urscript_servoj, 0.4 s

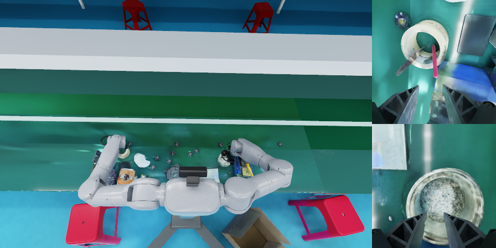R joints -32 -25 -8 -90 10 21 46, 325 -294 75, -1 12 -99, 100 -1 -1, 19. L joints -91 20 108 -92 35 21 -68, 352 520 168, 16 34 -93, -97 -10 -20, 30. Camera -119 41 1436, 48 -2 -88, 0 -100 2
servoj([-0.5652, -0.4409, -0.1480, -1.5795, 0.1772, 0.3610, 0.8091]) # right
rq_move(196) # right
servoj([-1.5911, 0.3527, 1.8786, -1.6126, 0.6176, 0.3636, -1.1942]) # left
rq_move(163) # left

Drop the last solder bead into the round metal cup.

servoj([-0.5587, -0.4334, -0.1452, -1.5874, 0.1737, 0.3661, 0.8118]) # right
rq_move(193) # right
rq_move(162) # left
